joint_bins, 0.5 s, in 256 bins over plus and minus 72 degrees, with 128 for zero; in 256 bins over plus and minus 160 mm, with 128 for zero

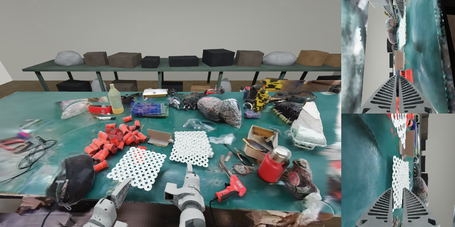R joints -62 -17 -60 -112 -93 -68 24, 467 -64 70, 92 -10 -38, 38 -5 92, 25. L joints 104 32 1 -115 71 -1 25, 389 206 90, 94 -30 -12, -12 3 -99, 2. Base. Camera 51 25 666, 83 0 -55, -1 -100 0

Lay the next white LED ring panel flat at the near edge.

129 156 143 154 122 133 129 55 137 108 136 126 137 151 129 0 128 128 128
